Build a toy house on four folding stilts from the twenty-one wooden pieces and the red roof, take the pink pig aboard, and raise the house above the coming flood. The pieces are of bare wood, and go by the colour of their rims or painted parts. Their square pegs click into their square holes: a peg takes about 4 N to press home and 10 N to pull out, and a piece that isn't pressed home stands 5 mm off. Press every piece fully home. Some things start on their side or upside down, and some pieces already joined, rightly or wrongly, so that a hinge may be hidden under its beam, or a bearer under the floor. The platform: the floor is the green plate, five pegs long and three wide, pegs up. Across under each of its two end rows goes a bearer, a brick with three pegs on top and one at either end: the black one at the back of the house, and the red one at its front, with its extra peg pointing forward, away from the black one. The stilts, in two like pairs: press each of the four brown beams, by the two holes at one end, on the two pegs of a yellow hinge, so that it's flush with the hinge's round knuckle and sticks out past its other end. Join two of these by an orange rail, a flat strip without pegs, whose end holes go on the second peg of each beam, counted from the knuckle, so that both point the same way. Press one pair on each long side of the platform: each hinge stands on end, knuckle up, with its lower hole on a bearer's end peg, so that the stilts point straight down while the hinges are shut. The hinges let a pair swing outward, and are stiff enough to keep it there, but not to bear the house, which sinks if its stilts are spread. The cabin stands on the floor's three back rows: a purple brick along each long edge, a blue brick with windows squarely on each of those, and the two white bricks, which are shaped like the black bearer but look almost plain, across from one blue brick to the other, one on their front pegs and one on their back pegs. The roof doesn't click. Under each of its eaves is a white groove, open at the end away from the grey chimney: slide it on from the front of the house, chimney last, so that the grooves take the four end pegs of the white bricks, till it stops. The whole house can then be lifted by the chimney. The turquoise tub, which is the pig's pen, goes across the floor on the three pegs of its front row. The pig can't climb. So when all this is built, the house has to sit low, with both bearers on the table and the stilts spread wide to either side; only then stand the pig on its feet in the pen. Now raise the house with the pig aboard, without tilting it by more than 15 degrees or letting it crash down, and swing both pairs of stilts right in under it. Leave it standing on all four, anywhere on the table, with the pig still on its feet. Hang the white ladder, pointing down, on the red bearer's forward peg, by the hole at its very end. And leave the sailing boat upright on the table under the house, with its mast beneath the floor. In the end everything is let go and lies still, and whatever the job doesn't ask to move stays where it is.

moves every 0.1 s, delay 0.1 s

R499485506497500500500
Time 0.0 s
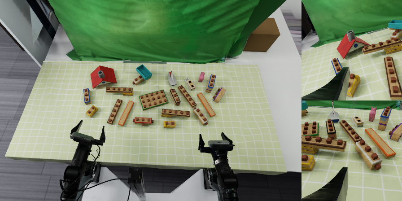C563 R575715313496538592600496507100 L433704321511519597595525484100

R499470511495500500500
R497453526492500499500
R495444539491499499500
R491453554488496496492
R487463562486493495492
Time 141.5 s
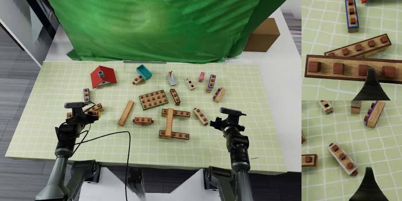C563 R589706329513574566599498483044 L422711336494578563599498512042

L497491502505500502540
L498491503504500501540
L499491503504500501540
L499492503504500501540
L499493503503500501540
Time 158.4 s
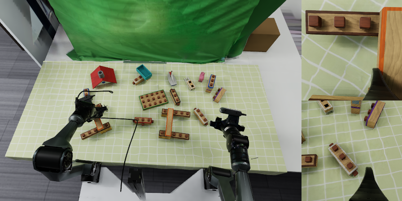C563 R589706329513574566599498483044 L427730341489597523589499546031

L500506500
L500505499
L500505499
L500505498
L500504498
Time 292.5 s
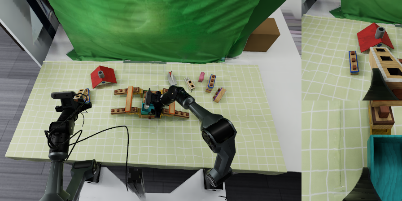C563 R500722349450586503505499600052 L419683345490556582599498513031

R497502497
R498502497
R498502498
R498502498
R497502498
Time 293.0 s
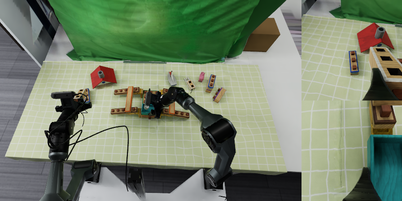C563 R500723348450586503505499600052 L419683345490556582599498513031

R497503498
R498504498
R498504497
R498505497
R498504498
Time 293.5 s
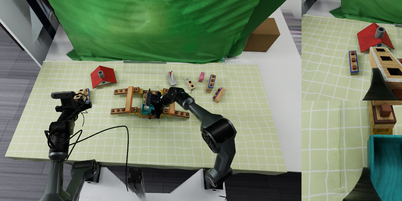C563 R500724348450586504505499600052 L419683345490556582599498513031

R498503498
R498503498
R497503498
R498503498
R499503499
R499503499
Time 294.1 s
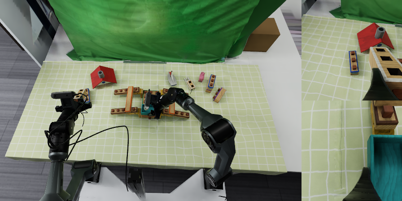C563 R499724348449586503504499600052 L419683345490556582599498513031

R500503500
R500502500
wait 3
R508521493496499496490
R515542486493497492490
R521553479490496488490
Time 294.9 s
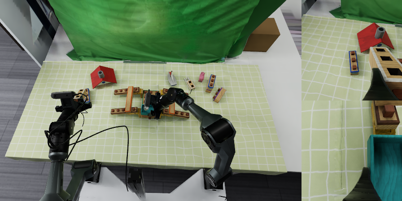C563 R499724348449586503504499600052 L419683345490556582599498513031

R528563471486495485490
R530562471486495484490
R531564469485495483490
R531560469486495484490
R530559470486495484490
R519538481491497490490
R508517493496500496490
R504509497498501498490
R500503501499501500490
R501506498
R502508498
R502508498
R502507498
R503508498
R502507498
R502507498
R502507498
R511526489494498494490
R520545481490497489490
R530562470485495484490
R538576461481494480490
R536571465484494481490
R535566468486494482490
R536567465484494482490
R537569462483494481490
R536568461482495481490
R535567460481495482490
R534566463482495483490
R533565465484495483490
R534566464484494482490
R535567464483494482490
R523543478490497488490
R510520491496499495490
R504509497498500498490
R500501502500501500490
R501504500
R503507499
R503507498
R503507498
R503507499
R503507499
R503507499
R503507499
R513529488494498492490
R524551478488496486490
R538572463482493480490
R551591450477490473490
R549583455480490475490
R547578458482491477490
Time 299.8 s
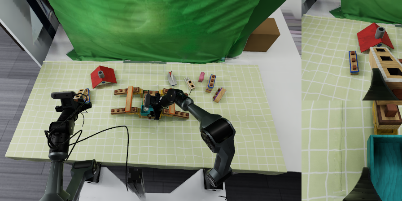C563 R499725348449586504504498600051 L419683345490556582599498513031

R548580455480491476490
R550581452479491476490
R549580451478492476490
R548580450477492477490
R546579453478492478490
R545578455480492478490
R546579454479492477490
R548580454479491477490
R529551472487495486490
R511522490494499495490
R505510496497500498490
R500498503500501501490
R501504501
R503507499
R503507498
R503507498
R503507499
R503507498
R503507498
R503507498
R516533486492498491490
R529559473486495483490
R546581456479492476490
R562600441474488469490
R559593445476489471490
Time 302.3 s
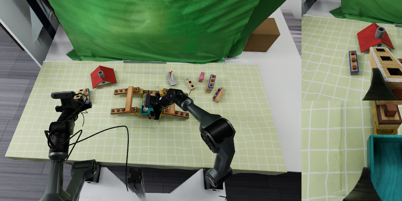C563 R499725348450586504504498600051 L419683345490556582599498513031

R557588448478489472490
R559589445476489472490
R560590443474489472490
R559590442473490472490
R558589440472491473490
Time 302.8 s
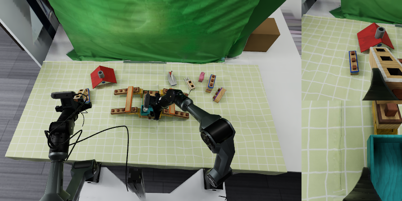C563 R499725348451587505504497600052 L419683345490556582599498513031

R556588443474491474490
R555587446475490474490
R556588445475490474490
R558589444475490473490
R536558466483494483490
R514526487492499494490
R507513495496500497490
R501498502499501501490
R502505501
R504509499
R504509498
R504509498
R504509498498499498490
R504509498498499498490
R504509498498499498490
R504509498498499498490
R502500499499500499490
R499491501501500501490
R499491501
R500491501
R500489501
R500486501
R499488505
R499490509501497500490
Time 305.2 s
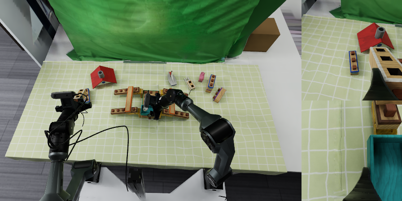C563 R499725348450587504505498600052 L419683345490556582599498513031

R499490508
R500490507
R500490505
R500490505
R500490505503500501490
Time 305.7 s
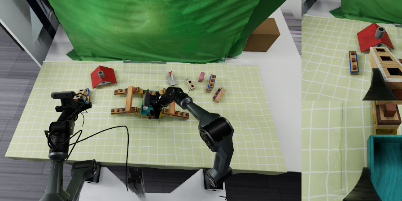C563 R499725348451587501503500600052 L419683345490556582599498513031

R500490505503500501490
R500491504
R500492503
R500494502
R500496501
R501497500
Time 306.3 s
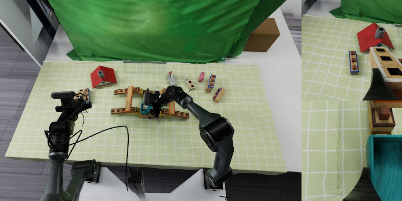C563 R498724349450587503503498600052 L419683345490556582599498513031

hold
hold
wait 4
R501505498
R501510497
R501510497
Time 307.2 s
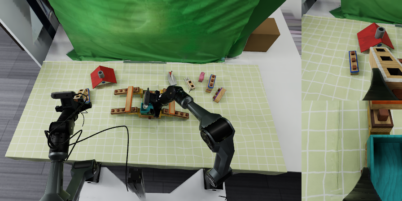C563 R499723349450587503503498600052 L419683345490556582599498513031

R500507499
R499505501
R499505501
R499506500
R499506500
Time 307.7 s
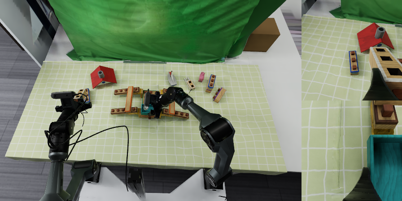C563 R499724349451587503502498600052 L419683345490556582599498513031

R499507500
R499507500
R500508500
R500508500
R500509500
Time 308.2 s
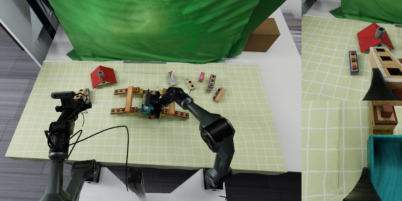C563 R499724349450587504503498600052 L419683345490556582599498513031

R500510500
R500509500
R500509500
R500509499
R500509500
R500509500
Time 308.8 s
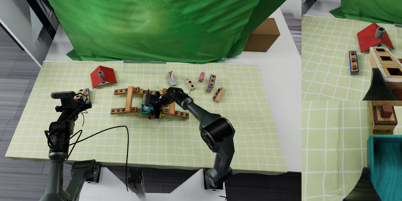C563 R499725349450586504503497600052 L419683345490556582599498513031

R500508499
R500505499
R500503499
hold
hold
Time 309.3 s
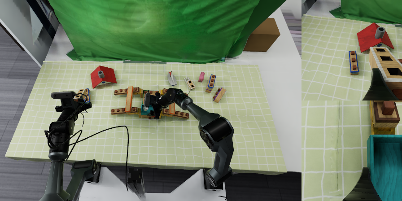C563 R499727349450587504503497600052 L419683345490556582599498513031

hold
R507520492495499495490
R514540485491497490490
R521552478488496487490
R527562472486495484490
R529563471485494483490
R530562469485494483490
R530558470486494484490
R529557470486494484490
R518536481491496490490
R506515493496499496490
R502507497498499498490
R499501501499500500490
R500504499
R501506499
R501505499
R501505499
R501506499
R501506499
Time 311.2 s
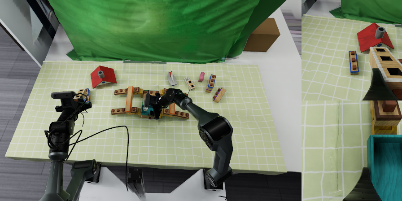C563 R499728349451587503504498600051 L419683345490556582599498513031

R501505499
R501505498
R501505498
R501505498499500499515
R501505498499500499515
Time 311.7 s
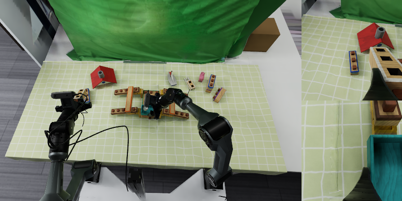C563 R499728349451587503504499600052 L419683345490556582599498513031

R501505498499500499512
R500498499
R505482499
R511465500
R523456522503512500500
R532450546506524500500
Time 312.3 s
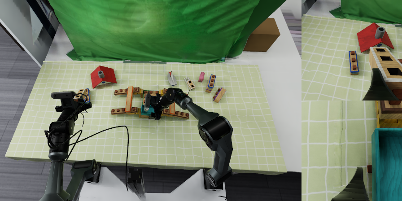C563 R502728348453588500504502600065 L419683345490556582599498513031

R542455562507535500500
R549461570507540500500
R557467570507544500500
R561475564506544500500
R566481557505545500500
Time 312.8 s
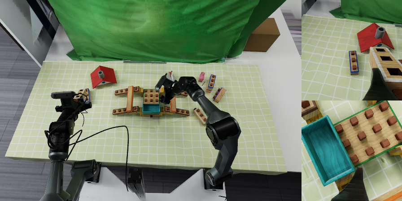C563 R521717369463590522550499587065 L419683345490556582599498513031

R569484554505545501500
R572485550505545502496
R574484547507545503500
R577483542508544504500
R578482539510544504500
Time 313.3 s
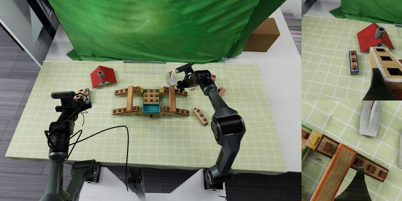C563 R551716387485590540591497541062 L419683345490556582599498513031

R579489531509543504500
R580495524508542503500
R573502515507537503500
R565505509506533503500
R545508509506523502500
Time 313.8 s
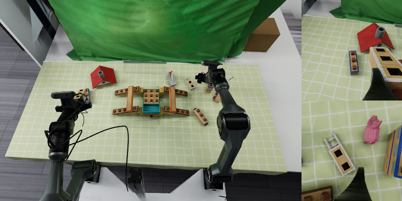C563 R583719394509588546599498483062 L419683345490556582599498513031

R528512510505514501500
R513506510504506500500
R505498508504502500500
R503491506504501500500
R502488506505500500500
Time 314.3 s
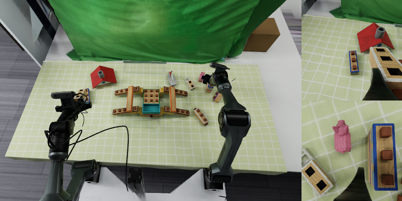C563 R592726395516588544594499467062 L419683345490556582599498513031

R502488506504500500500
R503488506504500500500
R502489504504500500500
R501490504503500500500
R500491503
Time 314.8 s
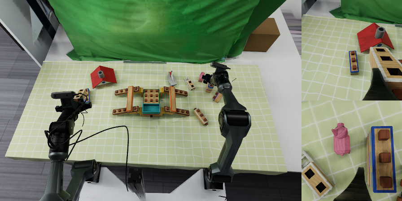C563 R593725395516588545594500467062 L419683345490556582599498513031

R500493502
R500495501
R500497500
hold
hold
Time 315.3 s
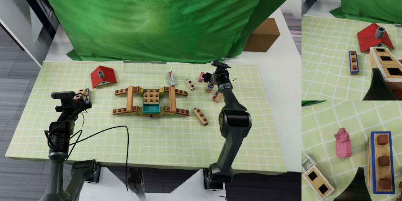C563 R593723396516587547594500467062 L419683345490556582599498513031

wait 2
R501509504
R502517508500500499500
R503524510
R503530511
R503529510
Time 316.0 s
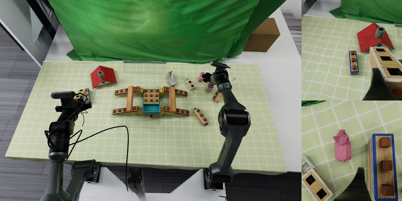C563 R593727398517586547595500467062 L419683345490556582599498513031

R503525510
R503519508
R502516507
R501511505500500500488
R501508504500500500488
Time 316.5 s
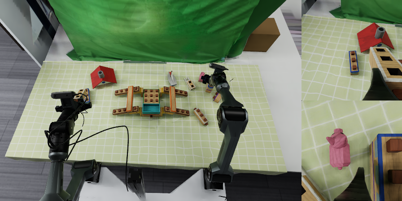C563 R594734401517587547594500467059 L419683345490556582599498513031

R501506502500500500494
R500506501
R500507501
R500507501
R500506501500500500460
R500504500500500500460
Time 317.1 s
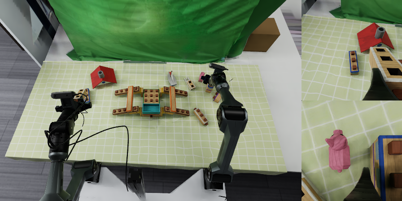C563 R594735401517587547594500467043 L419683345490556582599498513031

R500502500500500500464
R500502500500500500469
R500502500500500500469
R500502500500500500469
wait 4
R500485499
R499468499
R495447509506499500490
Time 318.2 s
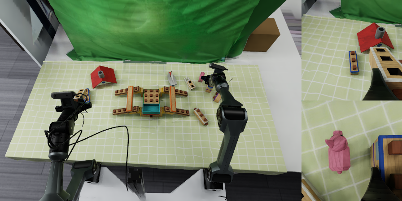C563 R594735401517587547594500467031 L419683345490556582599498513031

R491427520512499500490
R468427521514496501490
R445437515512493502490
R427456503506492502490
R419469495503491502490
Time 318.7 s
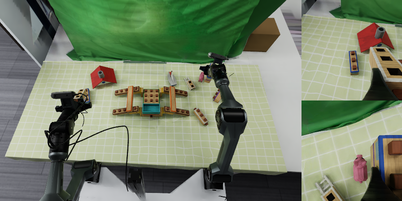C563 R585716408515581557596503471031 L419683345490556582599498513031

R420473488502491502490
R422473484502492503490
R425471481502493503490
R427470478502493503490
R428470474502493502490
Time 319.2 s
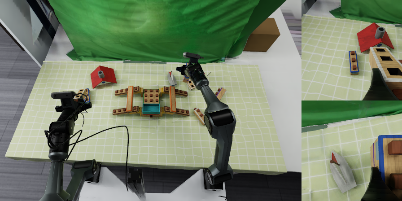C563 R551712405504581559599506484031 L419683345490556582599498513031

R429470470502492502490
R431470466502493503490
R432469463502493503490
R440480457500494501490
R447490453498494499490
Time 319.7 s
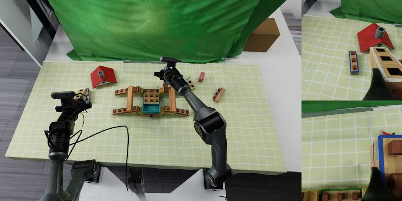C563 R520707393495581558600508496031 L419683345490556582599498513031

R473509459494496496490
R497526465491499493490
R508529477492501493490
R507524484495501496490
R502509491
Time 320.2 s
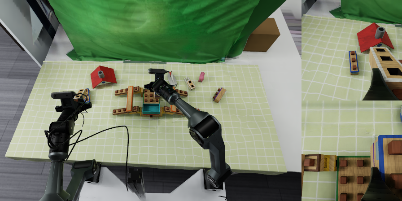C563 R511716379498586550600502501031 L419683345490556582599498513031

R499501495
R498494498
R498494497
R499494497
R499494497
R499495498
R499495498
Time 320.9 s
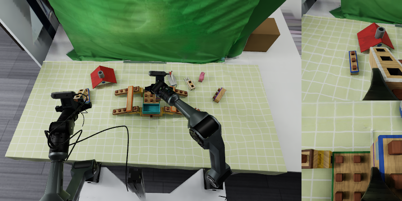C563 R512719378499587550600501500031 L419683345490556582599498513031

R500495498
R501496499
R502497500
hold
hold
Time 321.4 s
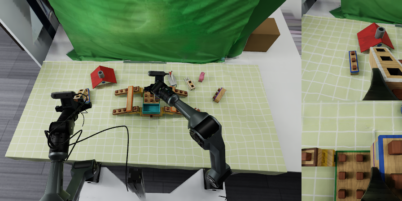C563 R511718378498586550600502501031 L419683345490556582599498513031

hold
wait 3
R499502498
R498505496
R498506496
R498504498
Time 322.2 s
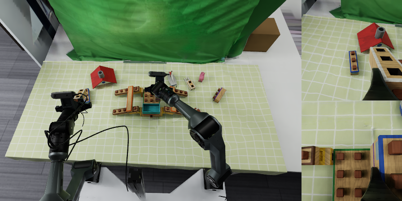C563 R511718377499587549600501500031 L419683345490556582599498513031

R498503500
R497503501
R497504501
R497505501
R497505501
R497505501
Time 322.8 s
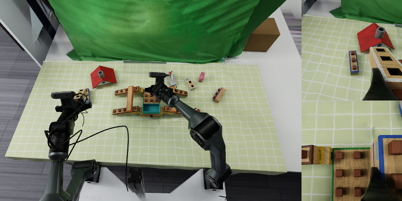C563 R512719377499587550600501500031 L419683345490556582599498513031

R497506501
R497507501
R498507501
R498508500
R499508499
